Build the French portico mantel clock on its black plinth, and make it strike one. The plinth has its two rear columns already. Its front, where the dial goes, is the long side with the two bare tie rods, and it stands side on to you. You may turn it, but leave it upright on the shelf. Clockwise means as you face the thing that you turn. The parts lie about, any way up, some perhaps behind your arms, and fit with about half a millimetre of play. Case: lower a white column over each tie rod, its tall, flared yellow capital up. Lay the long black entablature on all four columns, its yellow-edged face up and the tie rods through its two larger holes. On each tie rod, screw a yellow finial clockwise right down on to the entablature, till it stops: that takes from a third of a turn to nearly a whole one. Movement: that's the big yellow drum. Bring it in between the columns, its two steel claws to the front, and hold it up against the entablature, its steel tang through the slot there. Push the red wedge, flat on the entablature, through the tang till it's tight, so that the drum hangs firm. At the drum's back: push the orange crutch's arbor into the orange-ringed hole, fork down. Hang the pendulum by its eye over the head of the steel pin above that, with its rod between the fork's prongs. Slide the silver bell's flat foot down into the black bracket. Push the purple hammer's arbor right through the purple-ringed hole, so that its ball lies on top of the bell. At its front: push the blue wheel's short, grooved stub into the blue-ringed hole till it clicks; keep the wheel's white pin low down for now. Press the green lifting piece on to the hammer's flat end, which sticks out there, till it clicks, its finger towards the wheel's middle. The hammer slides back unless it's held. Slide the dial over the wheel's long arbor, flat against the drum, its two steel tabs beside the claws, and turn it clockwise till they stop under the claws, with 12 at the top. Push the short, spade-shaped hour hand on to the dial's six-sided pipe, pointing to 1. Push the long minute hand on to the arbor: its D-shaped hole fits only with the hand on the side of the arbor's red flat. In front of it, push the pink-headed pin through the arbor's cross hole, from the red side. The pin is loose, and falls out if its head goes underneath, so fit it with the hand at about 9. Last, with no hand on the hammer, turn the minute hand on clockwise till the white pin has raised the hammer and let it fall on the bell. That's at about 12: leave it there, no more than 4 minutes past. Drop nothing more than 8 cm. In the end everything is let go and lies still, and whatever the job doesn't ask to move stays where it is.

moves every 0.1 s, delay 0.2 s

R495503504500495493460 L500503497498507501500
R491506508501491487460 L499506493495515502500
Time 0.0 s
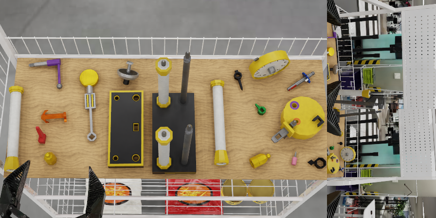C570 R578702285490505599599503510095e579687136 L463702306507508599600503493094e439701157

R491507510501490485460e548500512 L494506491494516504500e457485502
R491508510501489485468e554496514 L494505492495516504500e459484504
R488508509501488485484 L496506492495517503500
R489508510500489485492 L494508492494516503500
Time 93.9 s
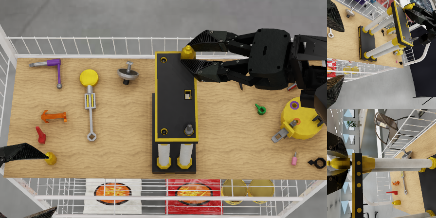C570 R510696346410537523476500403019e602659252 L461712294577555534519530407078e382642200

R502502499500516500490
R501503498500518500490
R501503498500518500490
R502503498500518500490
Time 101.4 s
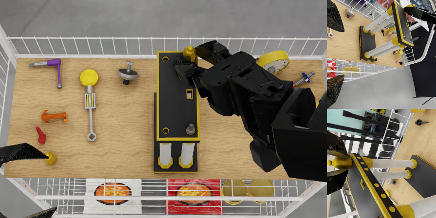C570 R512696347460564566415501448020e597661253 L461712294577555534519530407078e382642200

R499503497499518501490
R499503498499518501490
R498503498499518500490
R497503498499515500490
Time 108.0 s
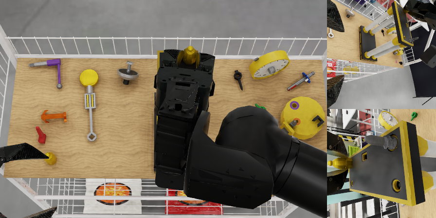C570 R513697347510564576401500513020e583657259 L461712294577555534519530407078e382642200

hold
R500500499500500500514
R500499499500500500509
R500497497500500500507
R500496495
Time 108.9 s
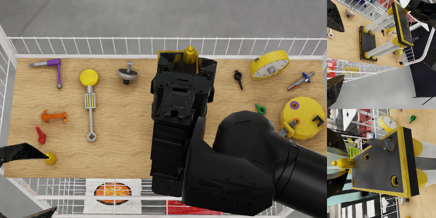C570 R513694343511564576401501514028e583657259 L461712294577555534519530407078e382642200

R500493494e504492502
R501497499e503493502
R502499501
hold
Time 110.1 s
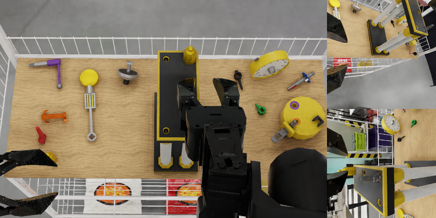C570 R521691331493558581400497494028e605656251 L459717297568569525503531405042e383643206

R520504479505486502500 L494510509500507514500
R519506483502491500500 L500504508501505509500
R516505482503490501500 L498504508501505509500
R520505478505486502500 L495510509500507513500
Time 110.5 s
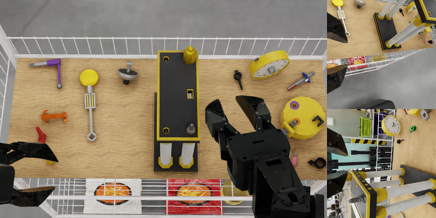C570 R529693324479554582403496478028e622654239 L457720299558579519490531405041e385644212

R520508483502491500500 L499506508500505509500
R516506482502491501500 L497507507500505509500
R521505478505486502500 L494510509500507513500
R520507484503491500500 L499506507500505509500
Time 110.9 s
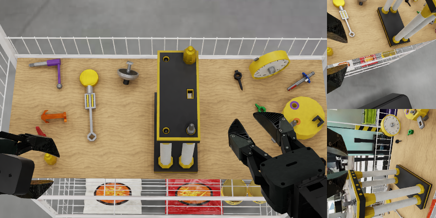C570 R535694318464549580408495461028e633650226 L455723302547587515478528407041e388644218

R518509483502492500500 L497506507501504509500
R519509479504487502500 L494510508500507513500
R520512484502491500500 L499507506500506509500
R519517486502492500500 L498506507500504509500e509506511
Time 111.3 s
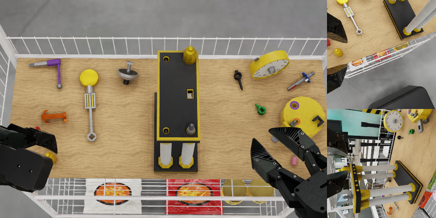C570 R543695310449542575417496445028e641645212 L453727305532594511466523409041e391645224

R519519483503489502500 L495509507500505512500e511507514
R523525484501492501500 L500508507500506509500
R522525485502492500500 L496508506500505509500
R520525484503490501500 L496507507500505510500
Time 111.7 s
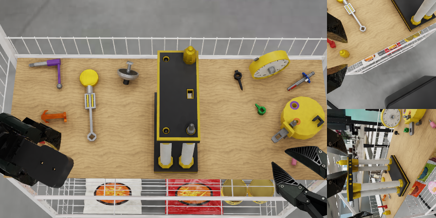C570 R550701303437538568426497432028e644641202 L452730308519598509455517412041e395647231

R521525485502492500500 L498506506500505509500
R516518490501495500500 L498504505500503507500
R509509497 L496508506500505510500
R503504500 L496511508500507513500
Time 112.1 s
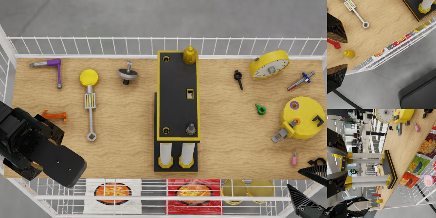C570 R557709297427534560436499423028e645641199 L450733310506600508447510416041e400647236

L498508505500505509500
L498506504500502504500
L497507503500501502500
L499508502500501502500
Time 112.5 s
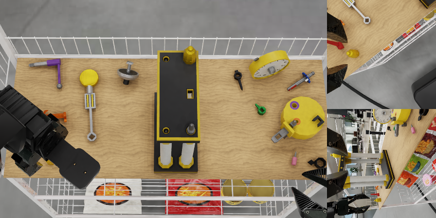C570 R558711297427534559437499422028e645641199 L449737312493599508441502420041e404648241

L499509501
L500508502500501502500
L499508502
L500507501500502501500
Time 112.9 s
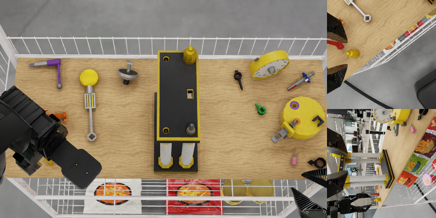C570 R558711297427534559437499422028e645641199 L448739313491599508440501420041e406649242

L499505500
L501502500
hold
hold
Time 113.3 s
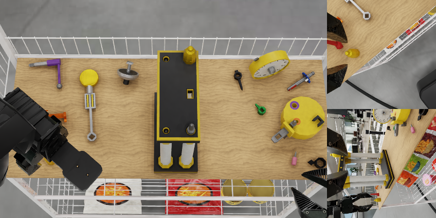C570 R558711297427534559437499422028e645641199 L447741313489599508439500421041e407649242

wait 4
L499510501
L499519501
L498521499
L498517500
L498512501
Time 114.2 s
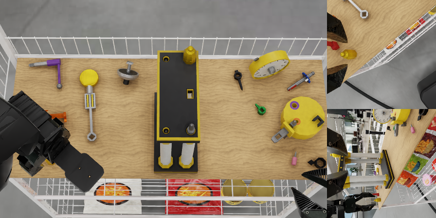C570 R558711297427534559437499422028e645641199 L448746314490599508438500421041e408651243

L498509500
L499506501
L500504500
L500502500
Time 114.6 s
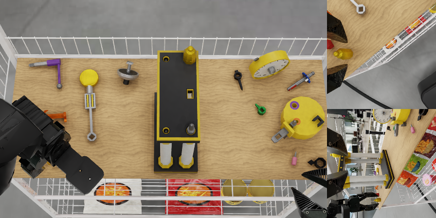C570 R558711297427534559437499422028e645641199 L447751314489599508438500421041e409653243

L500502500
L500501500500500500460
L500500500499500500460
L500500500500500500469
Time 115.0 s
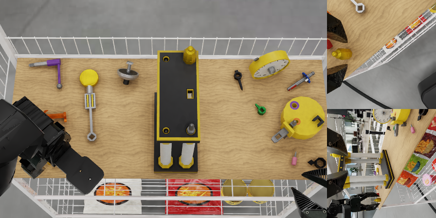C570 R558711297427534559437499422028e645641199 L447752314489599508439500421036e410653244

L500500500500500500480
L500499499500500500480
L500500499500500500480
L501495498
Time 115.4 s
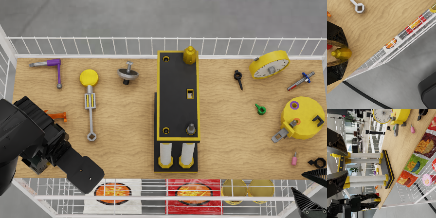C570 R558711297427534559437499422028e645641199 L447752314489599508438500421021e410653244

L502491498
L504481497
L507475496
L505483499
L503493500
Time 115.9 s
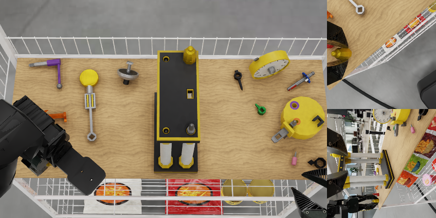C570 R558711297427534559437499422028e645641199 L448748313489599507439499421021e408652243

L499498499
hold
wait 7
L507484500
L513469500500501500490
